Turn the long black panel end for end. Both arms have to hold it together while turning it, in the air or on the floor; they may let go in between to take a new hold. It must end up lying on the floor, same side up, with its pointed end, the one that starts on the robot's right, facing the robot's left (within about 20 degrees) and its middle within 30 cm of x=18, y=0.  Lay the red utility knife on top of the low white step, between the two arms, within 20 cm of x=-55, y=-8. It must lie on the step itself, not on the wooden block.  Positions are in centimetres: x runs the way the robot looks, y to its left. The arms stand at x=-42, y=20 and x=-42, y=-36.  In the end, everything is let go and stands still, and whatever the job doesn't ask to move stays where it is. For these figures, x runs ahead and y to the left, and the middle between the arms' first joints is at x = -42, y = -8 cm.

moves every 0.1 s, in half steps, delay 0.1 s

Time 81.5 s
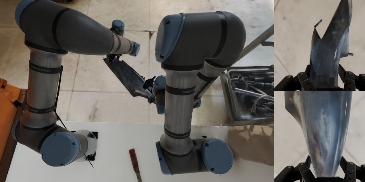C572 R531740314500600500571500570071 L454734387478595477567532567068

R479502500500516500490 L523500541502516501490
R477502501500516500490 L524500543502516501490
R477502501500516500490 L524500543500518500490
R476502503500516500490 L526500544500518500490
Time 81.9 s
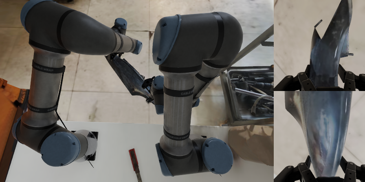C572 R529740314500600500575500566071 L456734392476595479572532562069

R476500503500516500490 L526500544500518500490
R479500502499516502490 L523500539500516500490
R476500503499516502490 L525500539501516498490
R476500503499516502490 L525500539500516500490
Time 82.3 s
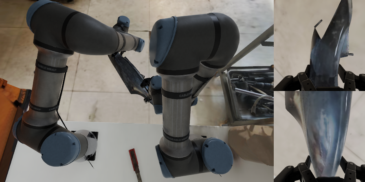C572 R526740315500600500580500560071 L459734397475595480576532557069

R473502504498516499490 L527500540500516500490
R473502504498518499490 L527500542500518500490
R473502504498518499490 L528500543500518500490
R473500504500518500490 L528500543500518500490
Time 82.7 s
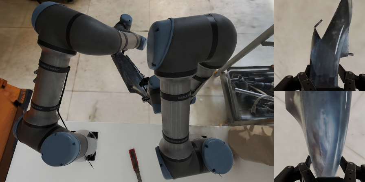C572 R523740315500600500584500555071 L462734402474595482580532551069

R475500505500516500490 L528500538500516500490
R475500505500516500490 L528500538502516501490
R473502506500516500490 L528500538502516501490
R472502508500516500490 L530500539502518501490
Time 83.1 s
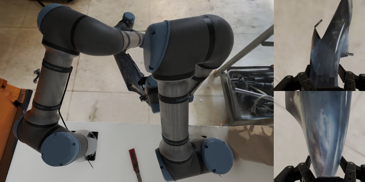C572 R520740316500600500588500548070 L465734407472595484583532545069

R470502507500518500490 L532498539502518501490
R470502509500518500490 L532498539500518500490
R470500509500518500490 L532500539500518500490
R472500508500516500490 L528500536500516500490
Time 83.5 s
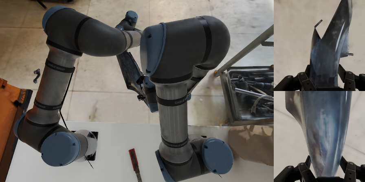C572 R516740317500600500591500542070 L468734411471595486586532539068

R472500510500516500490 L531500535500516500490
R472500510500516500490 L531500535501518498490
R469502511498518499490 L533500536501518498490
R469502513498518499490 L534500538501520498490
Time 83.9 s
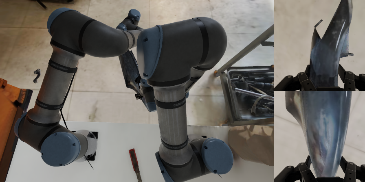C572 R513740318500600500594500535070 L472734416470595488589532533068

R467502512498520499490 L534500538500520500490
R467500512500520500490 L536500539502520501490
R471500512500518500490 L531500533502518501490
R470500514500518500490 L531500533502518501490
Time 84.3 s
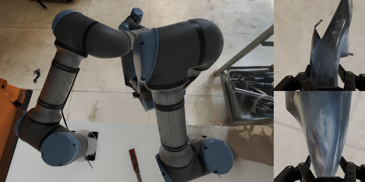C572 R509740319500600500596500528070 L476734420470595491591531526068

R468500515500518500490 L533500534500518500490
R467502517500518500490 L535500534500518500490
R465502518500518500490 L535500534500520500490
R465502518500520500490 L537500535500520500490
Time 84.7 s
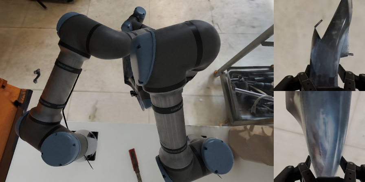C572 R505740321500600500598500520070 L480734424469595493593531519068

R463502518500520500490 L538500533500520500490
R467502517498518499490 L535500530500518500490
R467502517498518499490 L535500528500518500490
R467502519498518499490 L537500529502518501490
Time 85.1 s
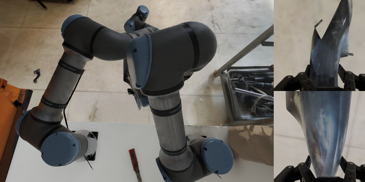C572 R501739324500600500599500512070 L484734428469595495594531511068

R464504520500520500490 L539500529502520501490
R463504524500520500490 L541500530502520501490
R461504523500520500490 L541500530500522500490
R461502525500520500490 L543500530500522500490
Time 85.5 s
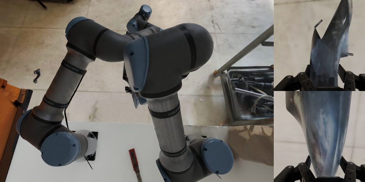C572 R496739326500600500600500504070 L488734432469595498595531504068

R468502521500518500490 L534500525500518500490
R468506521498518499490 L534504524500518500490
R471510520498516499490 L533508521500516500490
R470514522498516499490 L533510521500516500490
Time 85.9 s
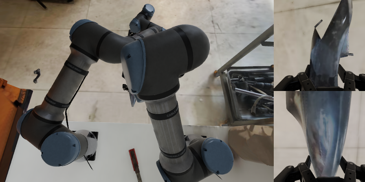C572 R492739329500600501600501496070 L492735435469595501595531496068

R472516521498516499490 L531512520500516500490
R473516519500514500490 L530512518500516500490
R478520516500512500490 L525516514500512500490
R484522512500510500490 L520518510502510501490
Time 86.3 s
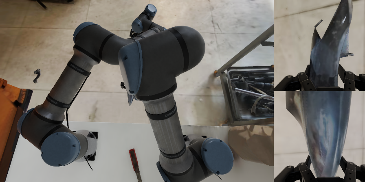C572 R489741332500600500599500490070 L496736437469595502594531490068

R489524509500506500490 L516520509502508501490
R492524506 L513522506
R494524505500504500490 L511520506
R494522505 L509520505
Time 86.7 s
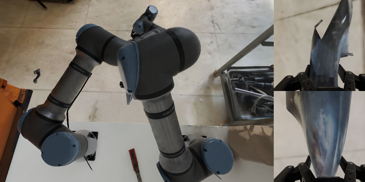C572 R487743333499600500599501486070 L498738438469595504594532487068

R495520503 L507516504
R497518501 L505514504
R497518501 L506514502
R498516499 L506512502
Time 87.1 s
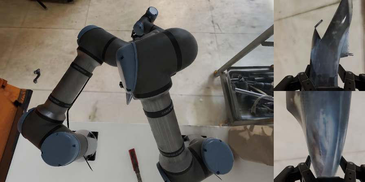C572 R486745334499600501599501486070 L498740439469595504594532486068

R498516499 L504512501
R500514500 L504512501
R500514500 L504510501
R500514500 L504510501
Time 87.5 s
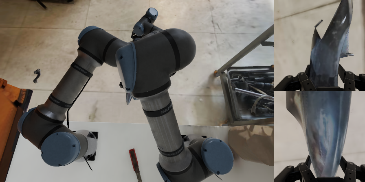C572 R486747334499600501599501485070 L498742439469595504594532486068

R500512500 L504508501
R500512500 L504508501
R501512498 L504508501
R501512498 L504508501
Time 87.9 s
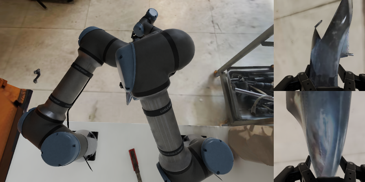C572 R486748334499600501599501485070 L498743439469595504594532486068

R501512498 L504508501
R501512498 L504508501
R501512498 L504508501
R501512498 L504508501
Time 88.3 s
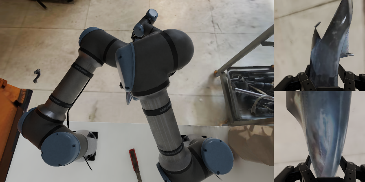C572 R486749334499600501599501485070 L498744439469595504594532486068

R501510498 L504506501
R501508498 L504504501
R501506498 L504502501
R501506498 L504502501
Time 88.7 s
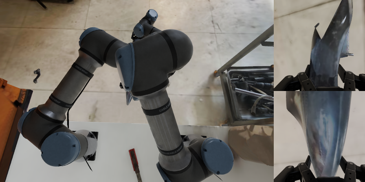C572 R486750334499600501599501485070 L498745439468595504594532486068

R501506498 L504502501
R501506498 L504502501
R501506498 L504500501
R501506498
R501504498
R501504496498500499518 L503500499500502500519
R501504496498500499518 L503500499500502500519
R501504496498500499518 L503500499500502500519
R501504496498500499518 L503500499500502500519
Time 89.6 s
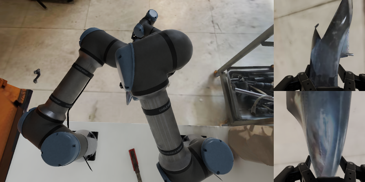C572 R486750334499600501599501485070 L498745439469595505594532486068

R501474496498500499518 L511470497500500500519
R501442496 L518440497500500500505
R511412493 L513412485
R521392488 L507392477
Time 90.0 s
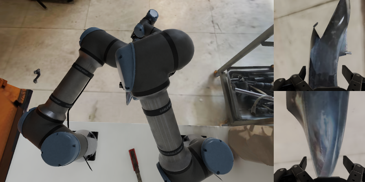C572 R486747334499600500599501485088 L499743439469595505594532485087

R538388479 L475386452
R554390469 L447384431
R567392462 L423384413
R575394457 L408384401
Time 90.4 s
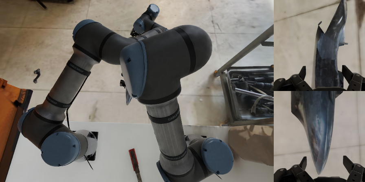C572 R490734332499600500599501485088 L498730434469595504594532485087

R560420464 L422412423
R562420463 L419412420
R563420461 L415410416
R570410457 L408402408
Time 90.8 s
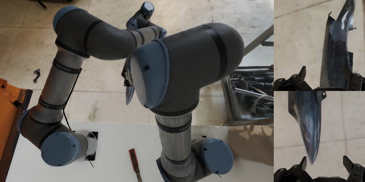C572 R498723327499600500599501485088 L488719423469595504594532485087

R577404455 L399396401
R580398452 L395392395
R562422463 L419416420
R563422461 L417416419
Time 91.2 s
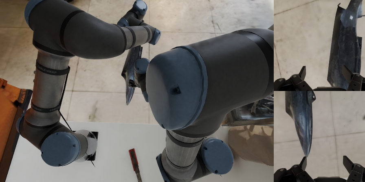C572 R506711322499600500599501485088 L477707412469595504594532485087

R565420460 L413414416
R570412457 L406404407
R578404453 L397396400
R580400452 L395392395
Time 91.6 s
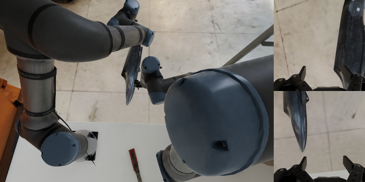C572 R514701318499600500599501485088 L467697401469595504594532485087

R562422463 L419416420
R563422461 L417416419
R565420460 L415416416
R570412457 L406406407
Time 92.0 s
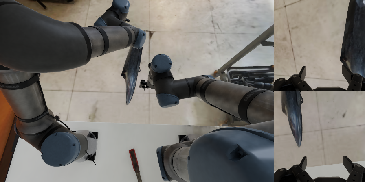C572 R522690313499600500599501485088 L456686390469595505594532485087

R576404453 L398398398
R560426462 L420420420
R542448473 L444444444
R524472483 L466468468
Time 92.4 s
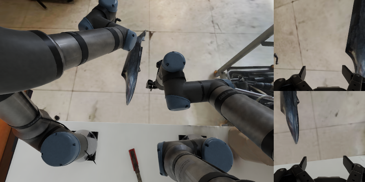C572 R530680308499600500599501485088 L445675379469595505594531485087

R511488491 L482484484
R506496495 L492492493
R503498497
L503502505
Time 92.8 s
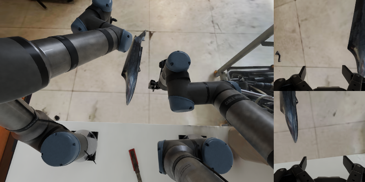C572 R533677307499600500599501485088 L442672376469595505594532485087

L505506506
L506506506
L506506506
L505504506
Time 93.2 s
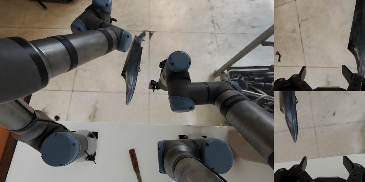C572 R533677307499600500599501485088 L441672376469595505594532485087

L503502503
hold
hold
hold
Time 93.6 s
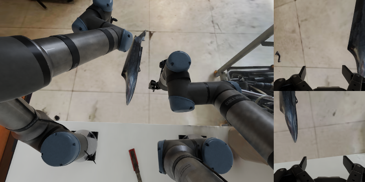C572 R533677307499600500599501485088 L442672377469595505594532485087

hold
R498498506
R494494525
R489488555501500503500
R483480593501500504500
R475476633502500507500
R468476672501500509500
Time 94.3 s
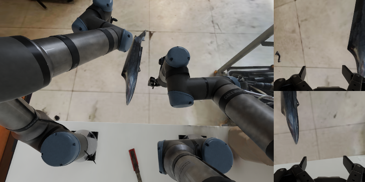C572 R532676312499600500599501485088 L442672376469595505594532485087

R460482705503500511500
R454492737502500513500
R448506763501500515500
R459510707502500513500
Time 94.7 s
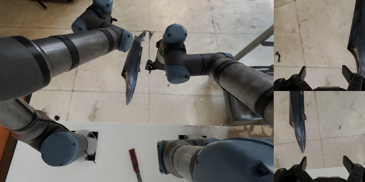C572 R527673336494600501599506485088 L442672376469595505594532485087

R458526719502500513500
R454544731502500513500
R448566756501500515500
R460558705503500511500
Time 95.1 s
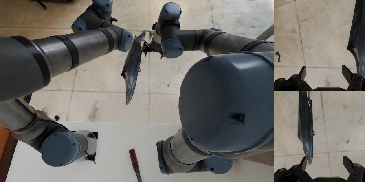C572 R522676363489599502598511485088 L442672376469595505594532485087

R456578713502500513500
R452598716502500513500
R449622727501500515500
R458602680502500513500
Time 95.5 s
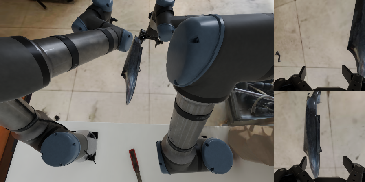C572 R516685390483599503597517485088 L442672376469595505594532485087

R458618673502500513500
R458632665502500513500
R456648664502500513500
R457660656502500513500
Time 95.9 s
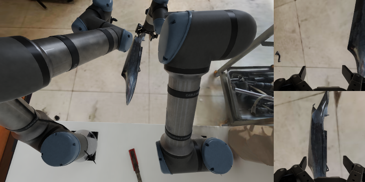C572 R511700413478597504596523486088 L442672376469595505594532485087

R458660638502500513500
R463652616500500513500
R468636593501500511500
R474612569501500509500
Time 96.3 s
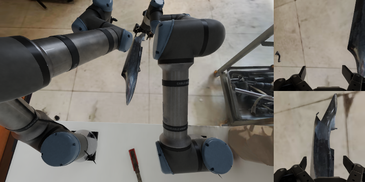C572 R506718430473596504595528486088 L442672376469595505594532485087

R481582546500500506500
R488552530
R493530517
R498514508
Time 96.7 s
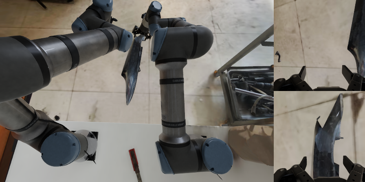C572 R503730437470595505594531486088 L442672376469595505594532485087

R499506504
hold
hold
hold
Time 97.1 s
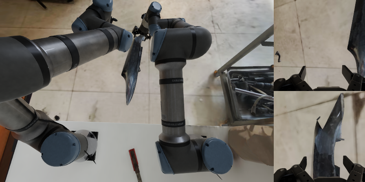C572 R503731438469595504594531486088 L442672376469595505594532485087

hold
L507510498
L527534496499500496500
L554570488501500492500
L586614475500500487500
L614654459501500484500
